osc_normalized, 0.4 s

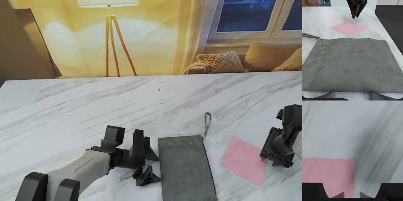R 458 -392 43, 40 -21 -89, -55 -84 -5, 31. L 455 -19 10, 5 -93 -37, -100 -5 0, 74. Camera 102 -7 696, 71 0 -70, -2 -100 -2

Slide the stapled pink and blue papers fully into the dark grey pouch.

[-0.030, 0.101, 0.041, -0.020, -0.002, 0.403, 0.19, 0.000, 0.000, -0.003, 0.000, 0.000, 0.000, -1.00]
